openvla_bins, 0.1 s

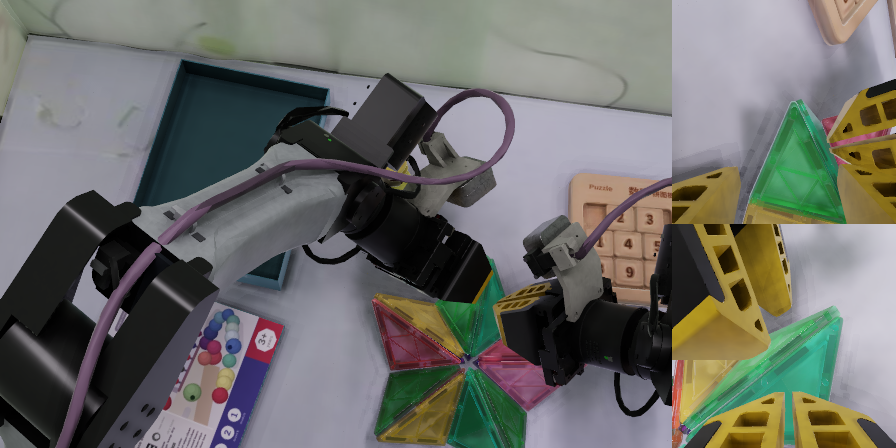R 162 83 799, -68 -12 72, 68 -46 57, 4. L 114 51 807, 66 47 58, 53 24 -81, 50. Camera 817, 0 -35 -94

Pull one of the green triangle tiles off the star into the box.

128 128 128 128 128 128 12 130 128 129 128 128 128 134
